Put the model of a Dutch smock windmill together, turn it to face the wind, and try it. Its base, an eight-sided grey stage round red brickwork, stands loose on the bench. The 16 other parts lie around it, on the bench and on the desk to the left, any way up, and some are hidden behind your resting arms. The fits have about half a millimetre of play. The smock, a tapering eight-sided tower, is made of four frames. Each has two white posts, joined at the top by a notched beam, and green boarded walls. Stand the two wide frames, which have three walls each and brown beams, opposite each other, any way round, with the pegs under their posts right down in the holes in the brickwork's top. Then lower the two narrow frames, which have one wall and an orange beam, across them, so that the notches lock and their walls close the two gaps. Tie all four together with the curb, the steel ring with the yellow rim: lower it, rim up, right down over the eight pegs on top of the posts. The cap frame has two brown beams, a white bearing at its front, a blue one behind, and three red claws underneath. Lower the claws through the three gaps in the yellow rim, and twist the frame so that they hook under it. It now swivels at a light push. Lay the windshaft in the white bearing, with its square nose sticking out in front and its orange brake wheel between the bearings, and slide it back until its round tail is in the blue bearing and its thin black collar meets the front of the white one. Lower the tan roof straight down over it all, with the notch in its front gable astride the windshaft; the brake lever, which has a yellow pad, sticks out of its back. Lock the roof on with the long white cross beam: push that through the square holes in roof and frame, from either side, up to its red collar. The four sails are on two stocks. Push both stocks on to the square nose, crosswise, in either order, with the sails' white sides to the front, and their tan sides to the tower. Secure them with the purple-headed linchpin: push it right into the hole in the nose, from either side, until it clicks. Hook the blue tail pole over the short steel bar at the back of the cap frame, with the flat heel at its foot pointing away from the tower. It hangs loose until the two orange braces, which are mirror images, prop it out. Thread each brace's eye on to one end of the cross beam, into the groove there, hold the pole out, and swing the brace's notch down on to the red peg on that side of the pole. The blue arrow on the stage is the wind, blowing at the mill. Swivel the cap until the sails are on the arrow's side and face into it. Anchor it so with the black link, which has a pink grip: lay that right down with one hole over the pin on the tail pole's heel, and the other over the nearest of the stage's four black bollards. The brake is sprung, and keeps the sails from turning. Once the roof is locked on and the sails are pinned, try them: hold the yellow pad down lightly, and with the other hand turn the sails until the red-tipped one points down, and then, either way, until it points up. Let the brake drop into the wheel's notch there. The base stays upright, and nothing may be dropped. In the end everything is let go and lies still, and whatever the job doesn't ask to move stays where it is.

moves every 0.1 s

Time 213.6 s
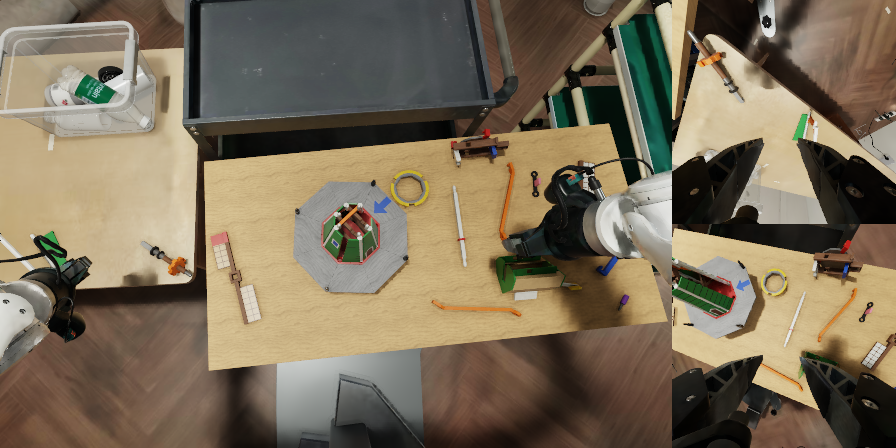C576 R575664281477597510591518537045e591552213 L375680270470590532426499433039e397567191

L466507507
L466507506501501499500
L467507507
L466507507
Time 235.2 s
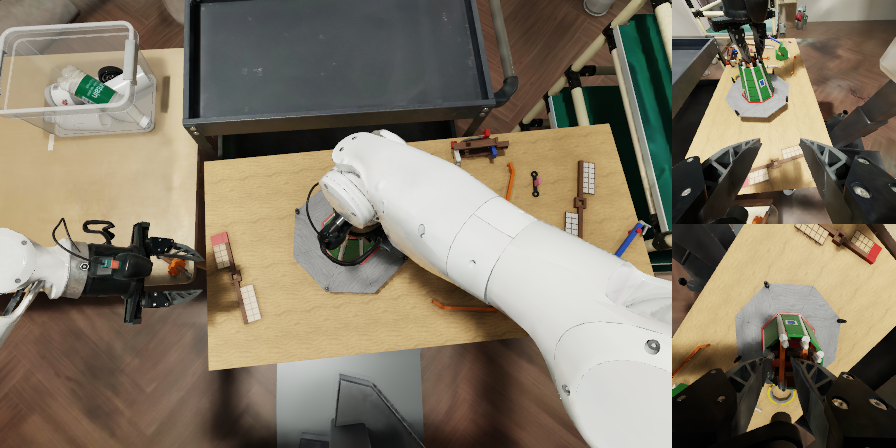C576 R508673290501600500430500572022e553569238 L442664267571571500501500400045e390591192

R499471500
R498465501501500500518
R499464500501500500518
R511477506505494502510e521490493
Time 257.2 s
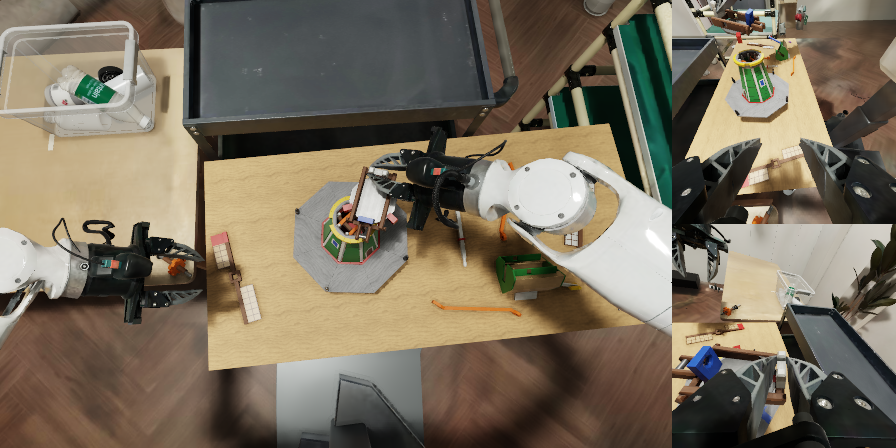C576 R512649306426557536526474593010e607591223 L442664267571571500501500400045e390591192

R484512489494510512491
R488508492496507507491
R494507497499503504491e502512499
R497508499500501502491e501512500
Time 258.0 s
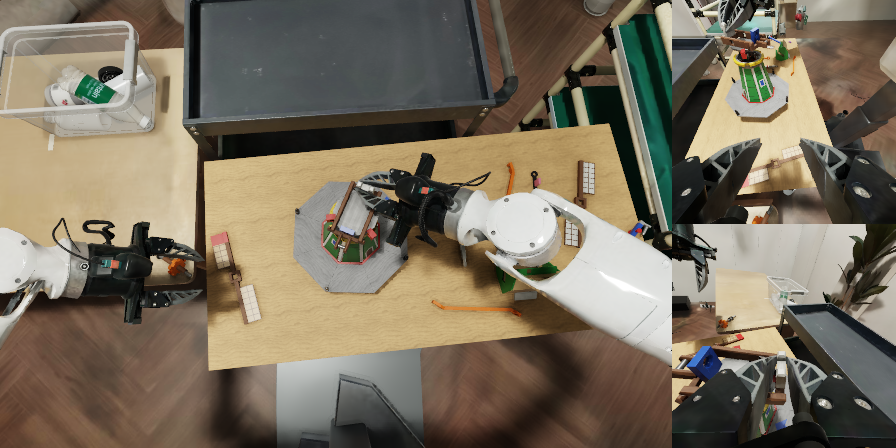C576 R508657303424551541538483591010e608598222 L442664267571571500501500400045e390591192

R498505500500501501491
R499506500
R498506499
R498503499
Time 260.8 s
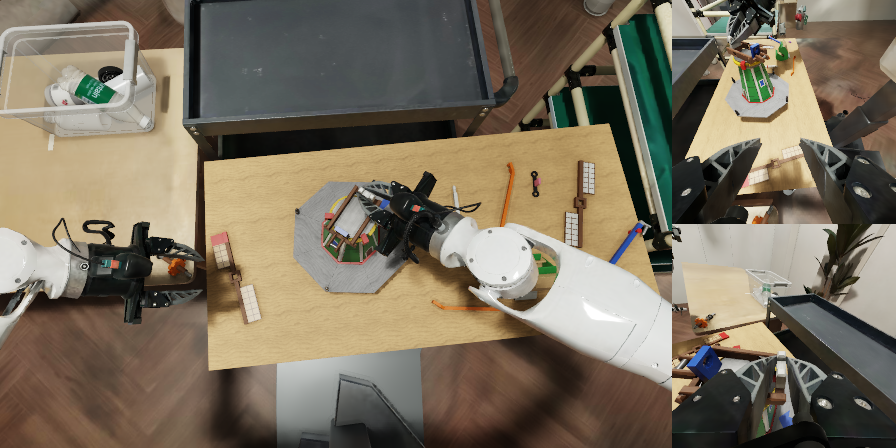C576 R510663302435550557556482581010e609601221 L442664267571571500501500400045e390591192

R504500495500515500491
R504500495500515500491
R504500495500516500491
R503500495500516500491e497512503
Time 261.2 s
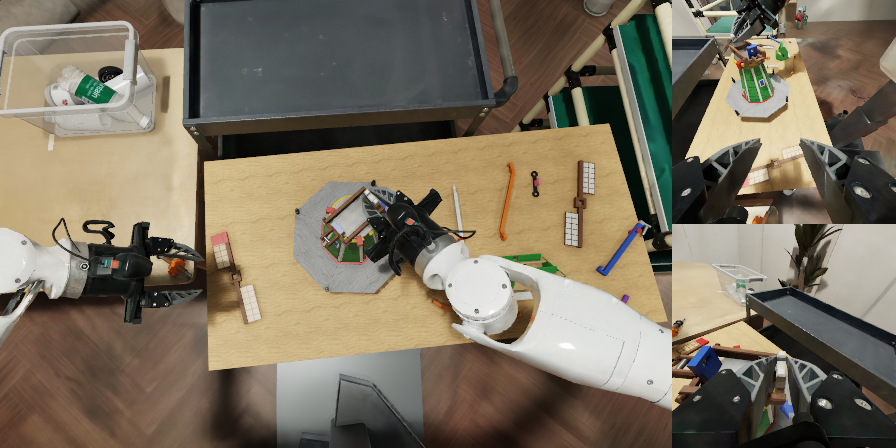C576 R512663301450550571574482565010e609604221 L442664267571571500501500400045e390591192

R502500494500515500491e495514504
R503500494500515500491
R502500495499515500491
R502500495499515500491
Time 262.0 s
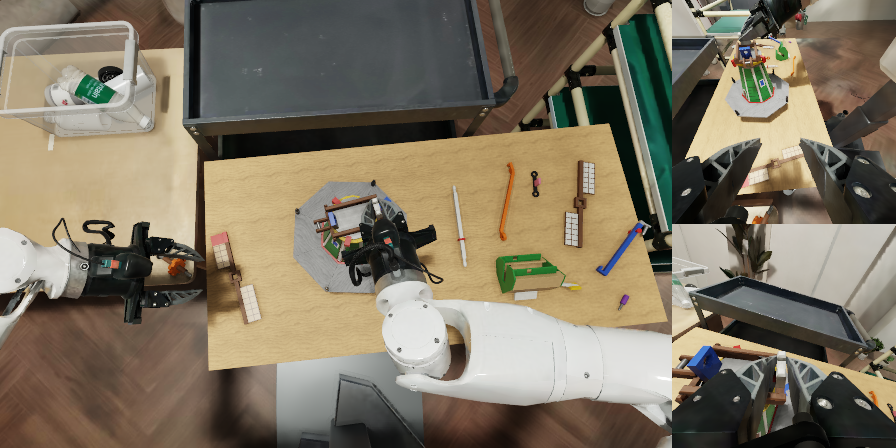C576 R515663297488550586595482524010e597613230 L442664267571571500501500400045e390591192

R501500495500515500491e478517513
R500501497500509501491
hold
hold
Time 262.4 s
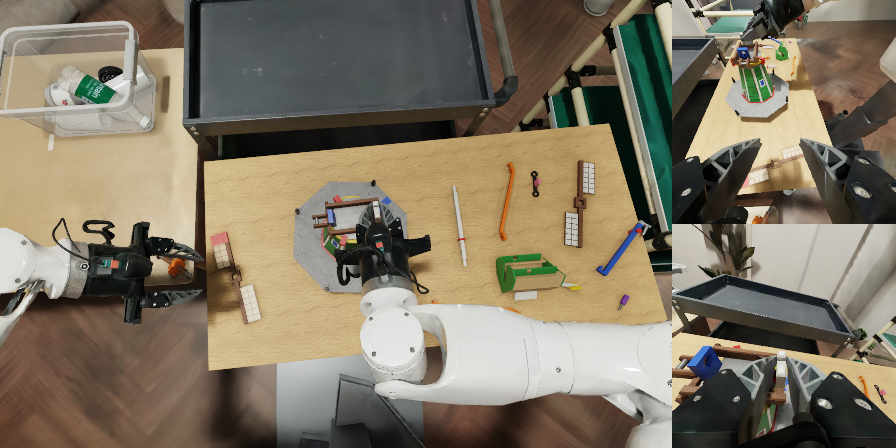C576 R515663296497550587598483513010e592616233 L442664267571571500501500400045e390591192

hold
R501500501500500500518 L495506501502502502495
R500500501500500500518 L489512503505503504495
R500498497500500499513 L482519505507504506500
R501496493 L478524505508505508500
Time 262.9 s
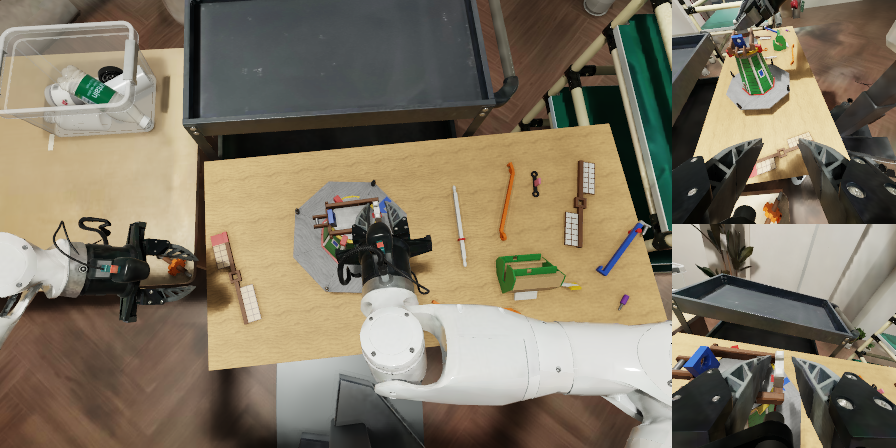C576 R515663295498550587598482513026e593616233 L437669269565576503495508400041e390591192

R499490483 L476526505509506509500
R500485476 L477525506509506508500
R510488478495500501514 L477525506509506508500
R521493482491500502514e523482487 L477526505509506509500
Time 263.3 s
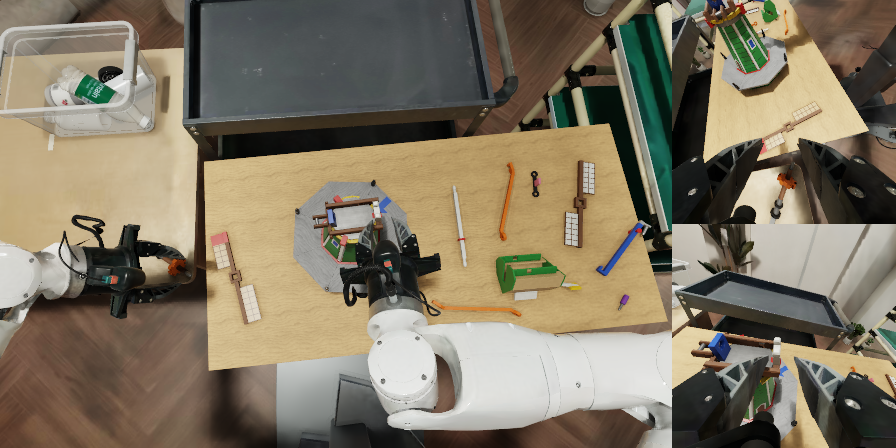C576 R519660287498555584598483513035e596614231 L427679272555583509484521404041e390592193

R529496490490501501508e527479482 L477525505508506509500
R531500493489501501500 L477525505508506508500
R532503495488502501500 L477526505509506508500e498510499
R532504496488502501500 L477526504509506509500e498511498
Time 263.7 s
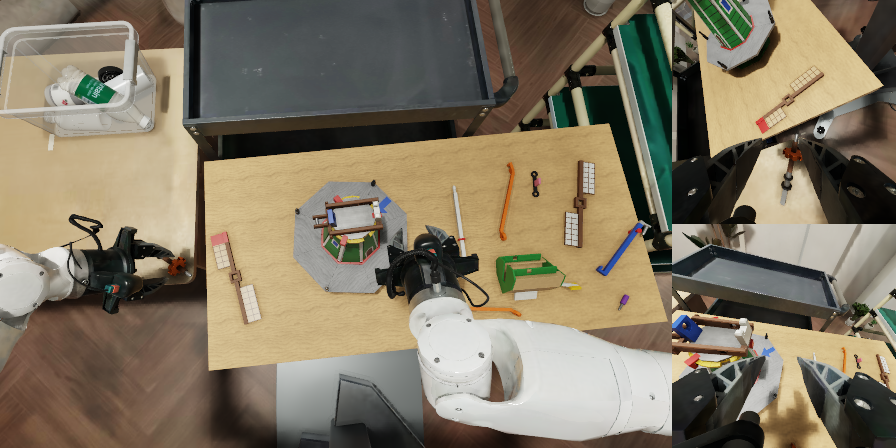C576 R532661284499569572598487514039e608607222 L417689274545588516471531409041e390594194

R532506496489502501500 L476527502508505508500
R533508497489502501500 L476526503508505508500
R531510497489502501500 L476527504509506508500
R532511497489503501500 L477527503509506508500
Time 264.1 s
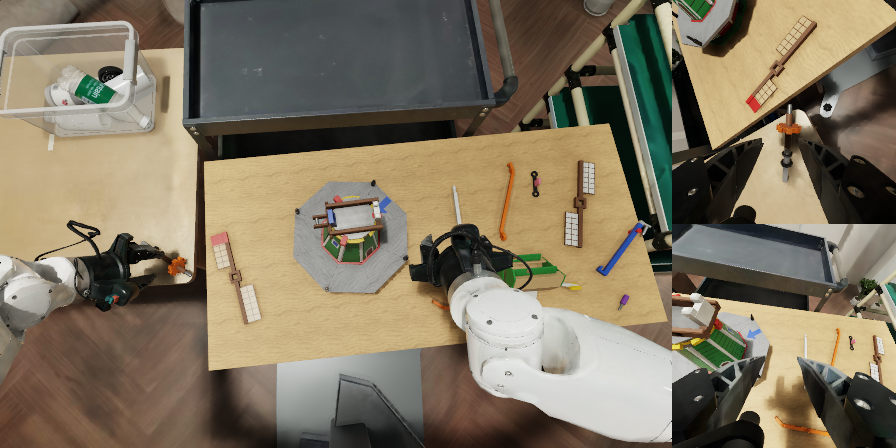C576 R545666282500581559599490514039e615605213 L407699277535590525459539417041e390597194

R531513496489502501500 L487517500504503505500
R531513497489502501500 L497506498
R530515497489502501500
R530516497490503501500
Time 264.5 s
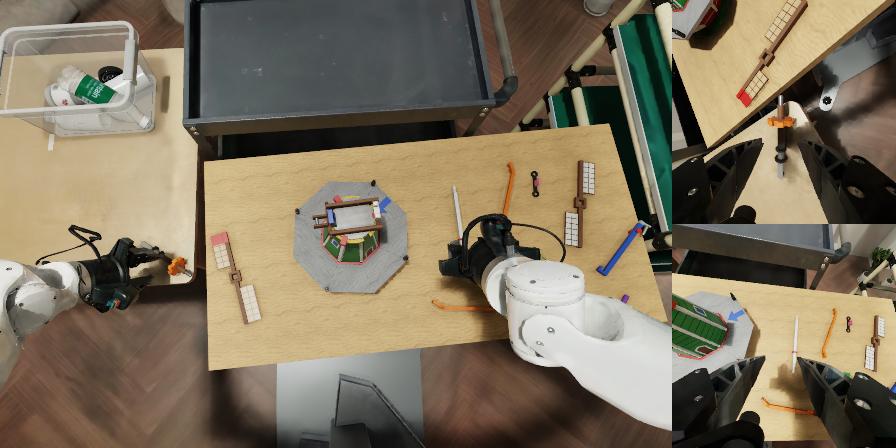C576 R557671281500589545599493513039e619604207 L405702276533591526457539419041e390598194

R530518496490503501500
R529520495489502501500
R529521495489502501500
R529522495490502501500
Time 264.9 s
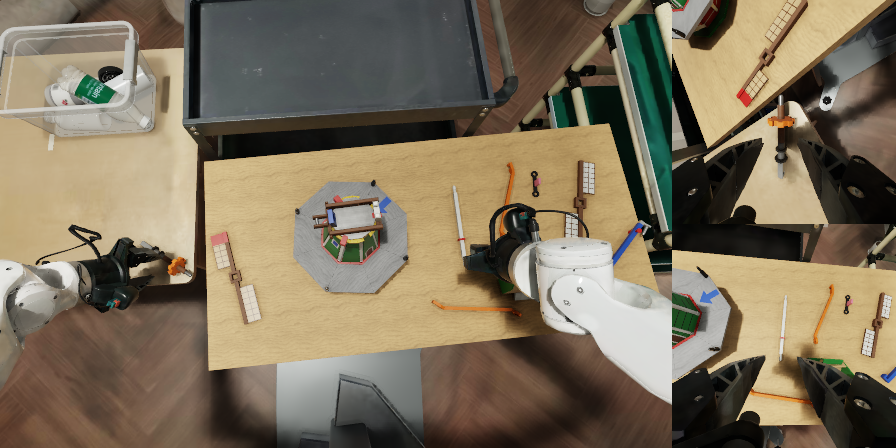C576 R569679280500595531599497512039e620604204 L405702276533591526457539419041e390598194

R528523495490502500500
R527523495490502500500
R515514497494501501500
R513513497495501500500
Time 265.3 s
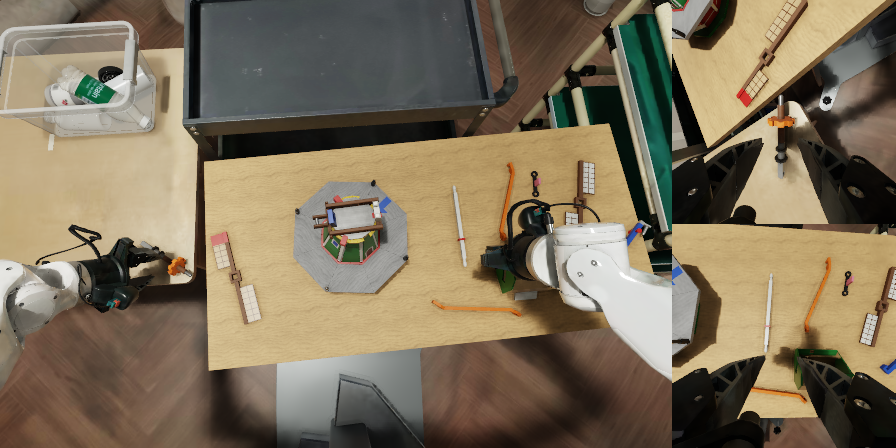C576 R578687279500598521600498510039e620605204 L405702276533591526457539419041e390598194

R514515497494501500500
R516515497494501500500
R509508498497500500500
R507507498497501500500
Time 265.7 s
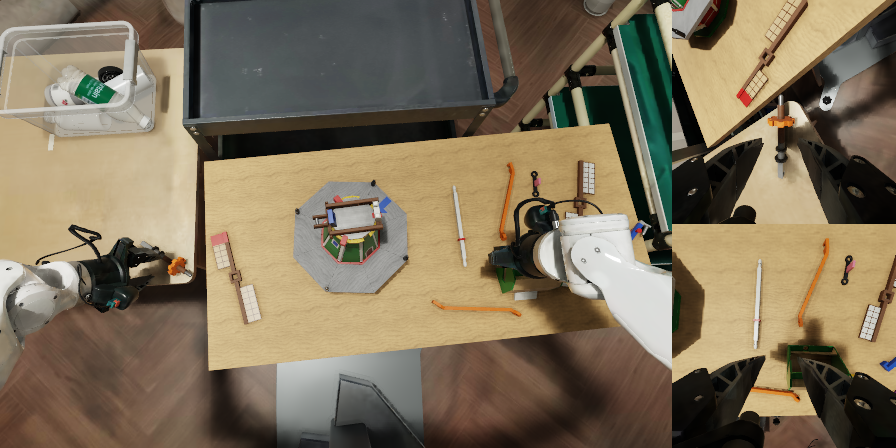C576 R582691278500599514600499509039e620606205 L405702276533591526457539419041e390598194

R507509497497500501500
R508509497497500501500
R507507497497501500500e499494504
R506505498e498493505
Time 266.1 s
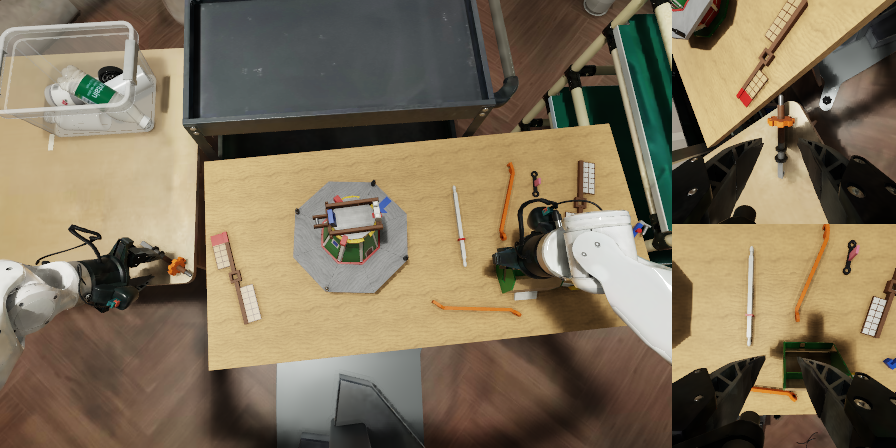C576 R585695277499599511600500508039e619605206 L405702276533591526457539419041e390598194

R505503500498500500500
R505504500
R504504499498500500500
R504504497
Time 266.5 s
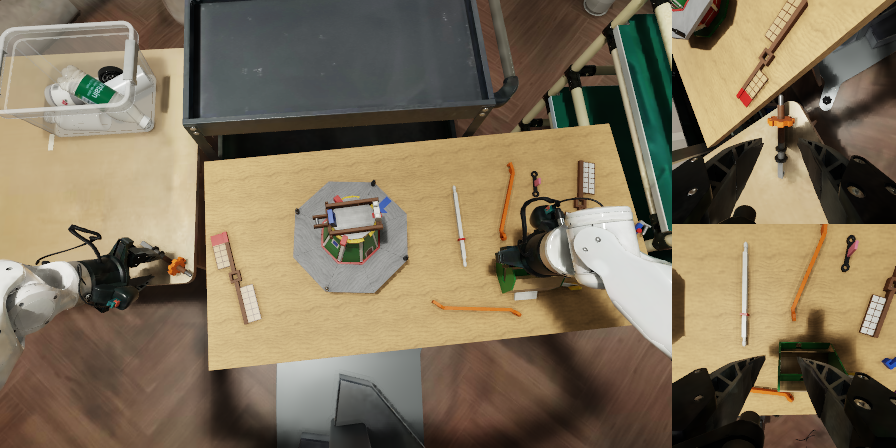C576 R587696277500600509600500508039e619605207 L405702276533591526457539419041e390598194

R501503498
R501502498
hold
hold
L505512503499500500493
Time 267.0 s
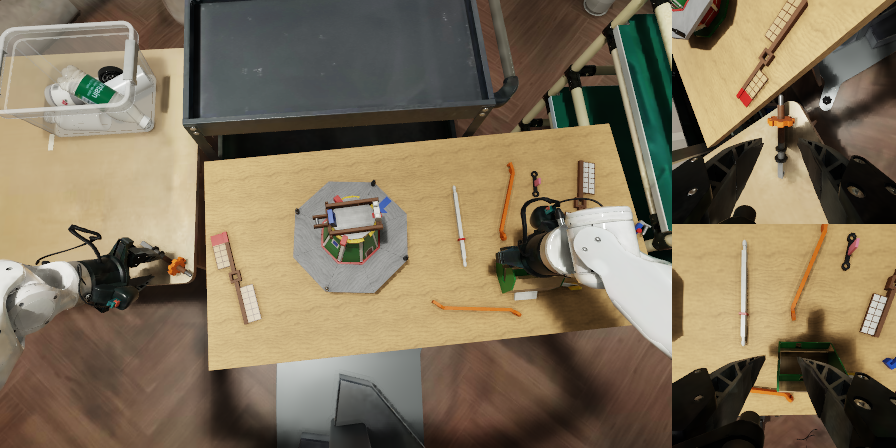C576 R587696277499600508600500508039e619605207 L405703277533591526457539419039e390598195

L511524507499500500493
L514528506
L513527504
L508519502
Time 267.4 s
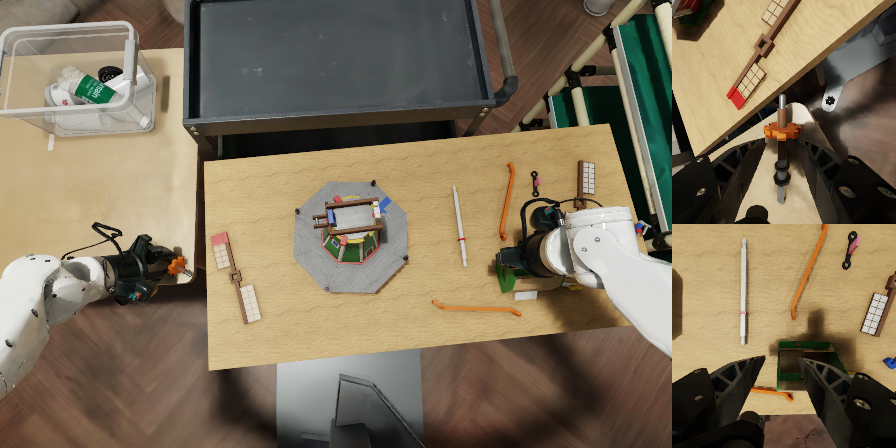C576 R587696277500600508600500508039e619605207 L409712280533591526457539419034e394601203

L505512500
L503505501
L502502501
L501500501500500500466
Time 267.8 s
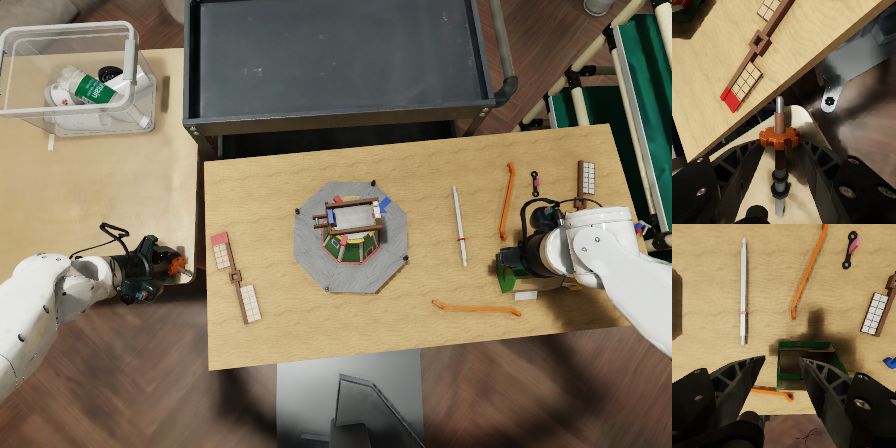C576 R587696277500600508600500508039e619605207 L410715280533591525457538418026e395602205

L500500500500500500466
L500500500500500500482
L501500500500500500489
L501500500500500500489
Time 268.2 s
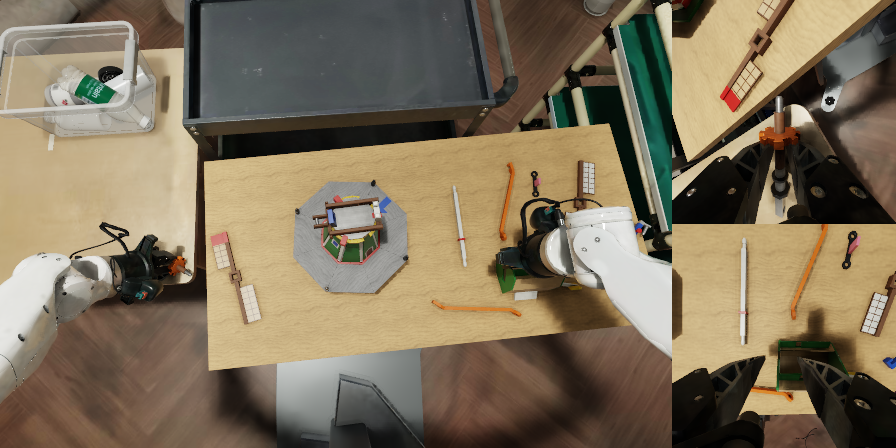C576 R587696277500600508600500508039e619605207 L410715280533591525457538418012e395602205

L501500500500500500489
L501489499
L501477499
L499471501
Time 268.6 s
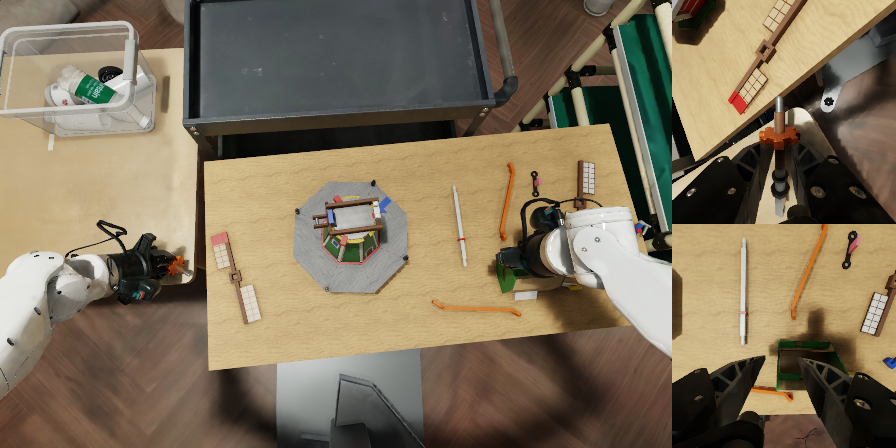C576 R587696277500600508600500508039e619605207 L411709280533591524456538419012e393600203

L498471501
L499482501e494499487
L499493501e496503493
L498502496
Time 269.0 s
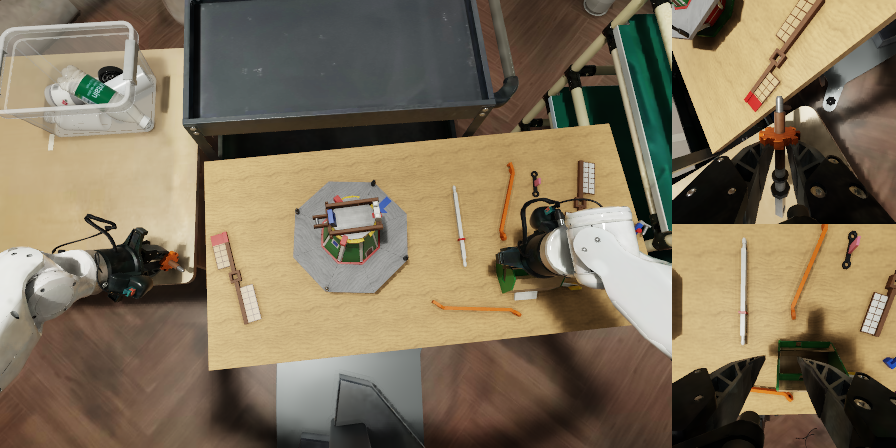C576 R587696277500600508600500508039e619605207 L411703281533591526456539419012e392599199

L499502496
L500501498
hold
hold
L503493497501504502490
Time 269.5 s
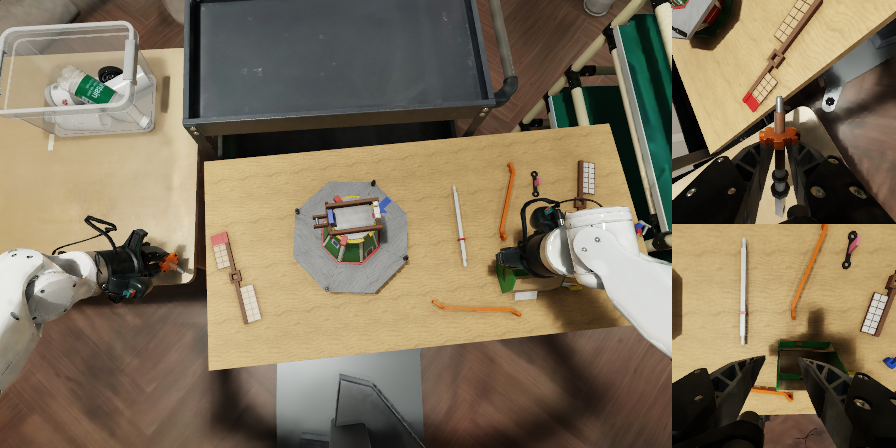C576 R587696277500600508600500508039e619605207 L411703280532591525455538419012e391599198

L507487495502507505490
L512477494505511507490
L515471492506514509490
L517468493507514509490
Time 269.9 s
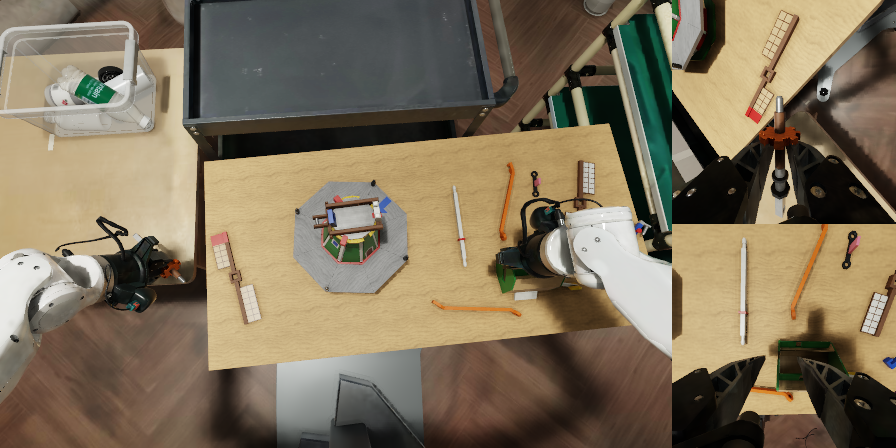C576 R587696277500600508600500508039e619605207 L416695276525594525437535431012e389596191

L518467494507515509490
L518468495507515509490
L519469495507515508490
L520471495507515509490
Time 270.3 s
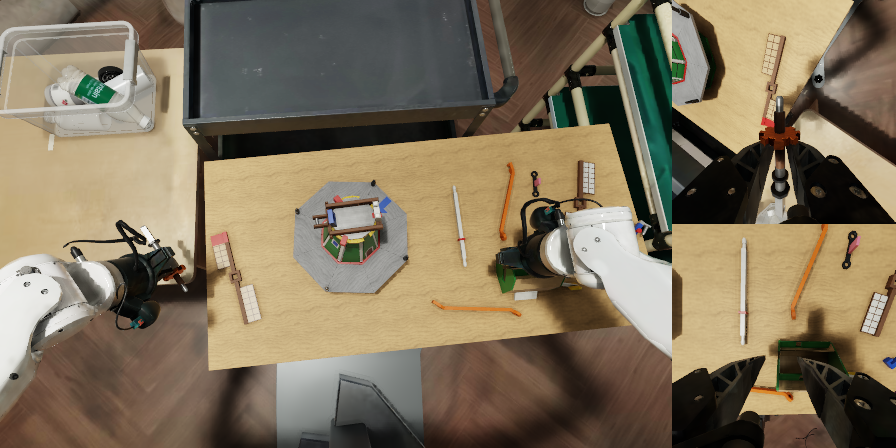C576 R587696277500600508600500508039e619605207 L423683274517595528418529450012e387596185

L520472495507515509490
L521473496507516509490
L521474497507516510490
L523476498507515510490
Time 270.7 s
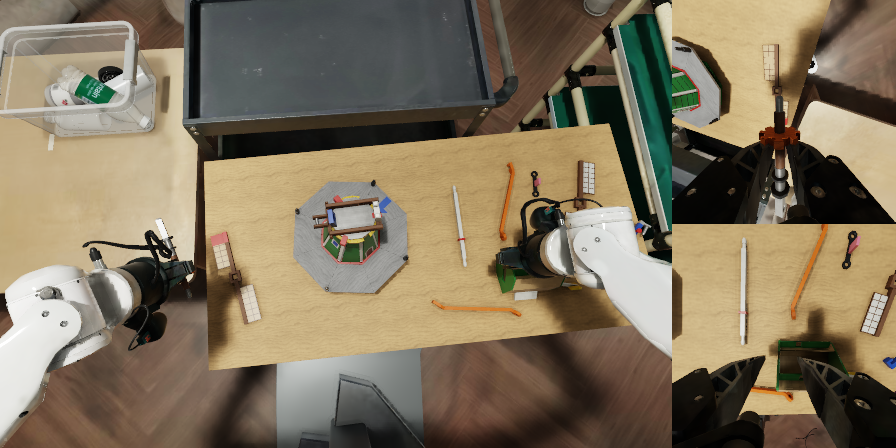C576 R587696277500600508600500508039e619605207 L431673272509594533406519472012e387595183

L525478498506516510490e501499504
L526479499506516510490e502498509
L526487496505516510490
L528486499505516510490
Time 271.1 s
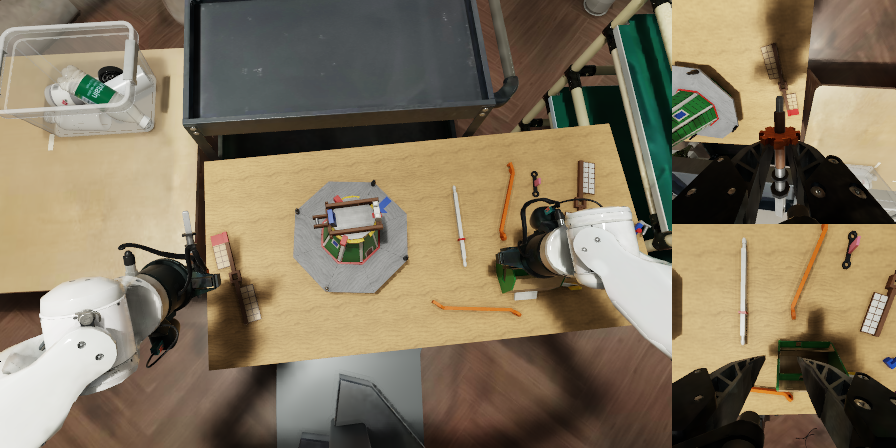C576 R587696277500600508600500508039e619605207 L441665272504592540400506495012e388594186

L529483502506516510490
L530484503507517511490
L530485504506517511490
L531486504506517511490
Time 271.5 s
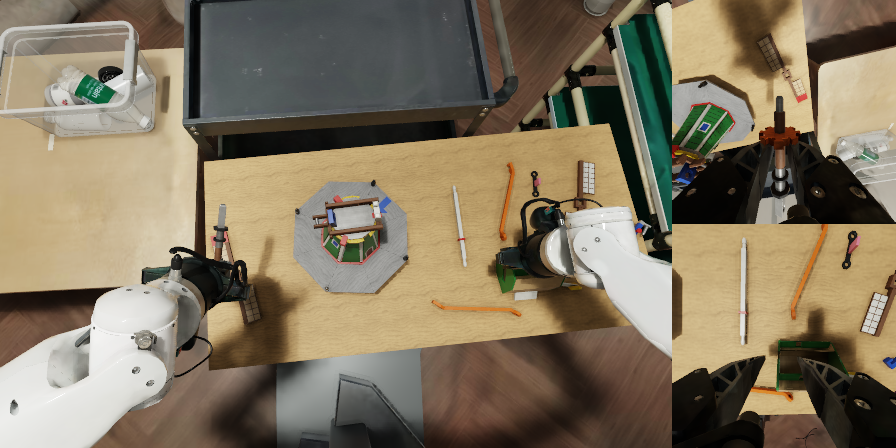C576 R587696277500600508600500508039e619605207 L453659274500588547402491518012e391588195

L532486505507517511490
L534489505506517511490
L534489506506516511490
L535491507506516511490e521491530
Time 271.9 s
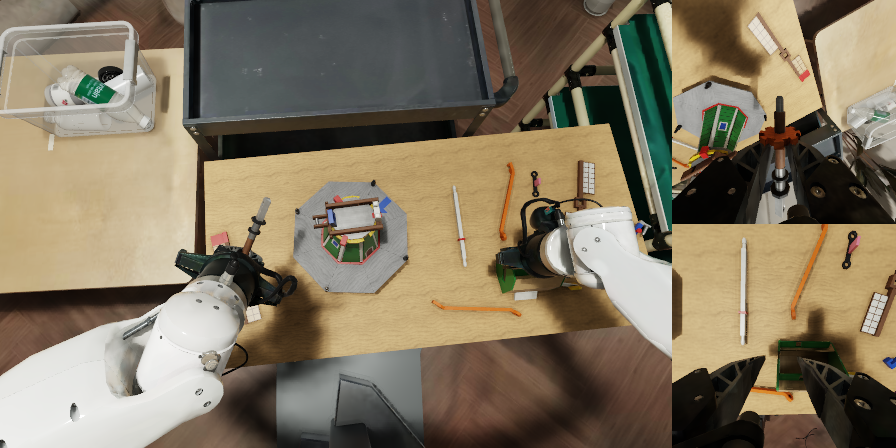C576 R587696277500600508600500508039e619605207 L465654277498583555411473537012e398582205

L535493507506517511490e523493529
L535498506505516511490
L536497508505515511490
L536497510505515510490
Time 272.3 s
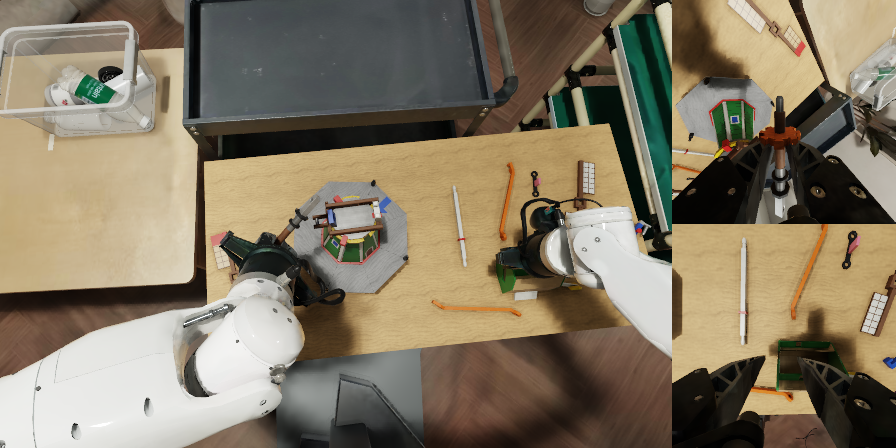C576 R587696277500600508600500508039e619605207 L479652281498579562426457553012e408578217

L536498510506515510490
L536500510505515510490
L536501510505514509490
L536501511505513508490
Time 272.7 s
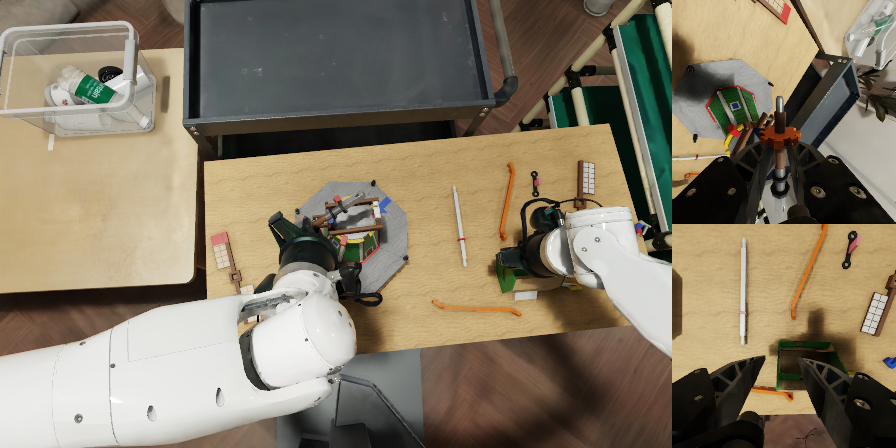C576 R587696277500600508600500508039e619605207 L492652287501574568445444562012e419576226

L536502510504514509490e536487515
L535502511504513509490e538484512
L535499512506513509490
L522499506504508506490
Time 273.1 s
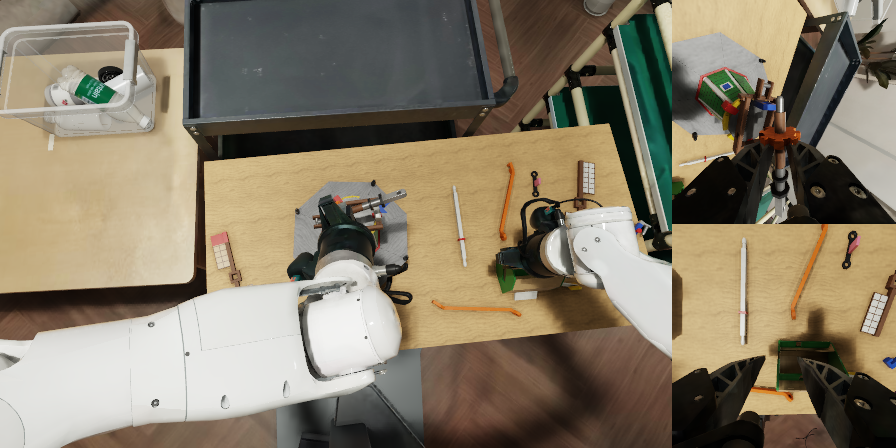C576 R587696277500600508600500508039e619605207 L505652291505570572463435566012e432572231

L517505504502506505490e524488503
L518507507502507505490e528486502
L521503508504508505490
L512501504503505503490
